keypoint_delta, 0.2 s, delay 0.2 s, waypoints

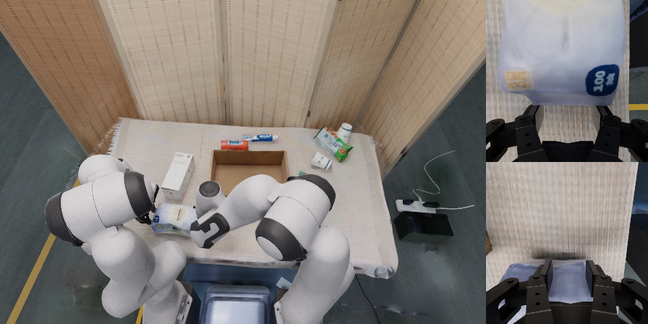R -140 1181 487, -13 99 1, -10 0 -100, 36. L -376 1184 532, 20 97 -16, -10 -15 -98, 51. Camera 1255, 1 82 57, 100 -1 0

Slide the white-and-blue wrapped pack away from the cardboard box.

R449502503507502491502499500 L443503513502495493506499483
